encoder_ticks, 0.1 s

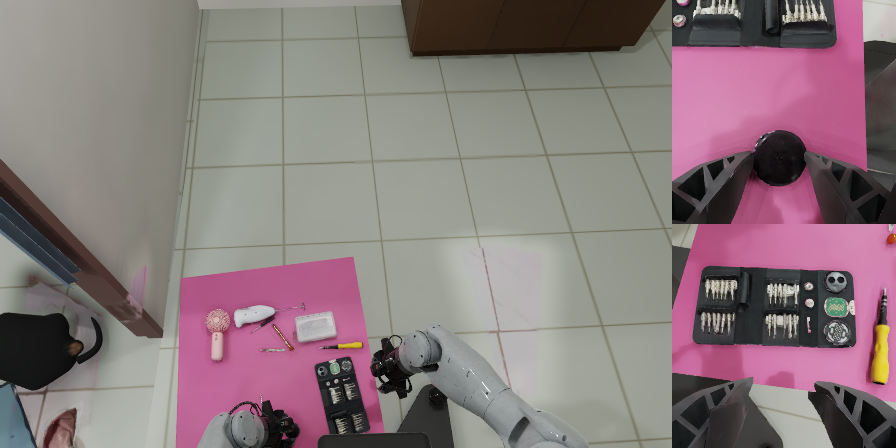R joints -73 -58 37 -77 -21 7 56, 297 -91 93, -8 40 -92, 97 23 2, 46. L joints 109 -69 -75 -75 37 -2 -45, 180 144 11, 11 -46 -88, -98 -22 0, 36. Camera 27 53 1424, 48 -3 -88, -2 -100 2
1222,1388,2467,1170,1804,2131,2681,46,3290,1267,1197,1195,2467,2023,1533,36

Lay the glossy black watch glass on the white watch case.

1222,1388,2467,1170,1804,2131,2681,46,3302,1272,1193,1172,2465,2035,1526,26
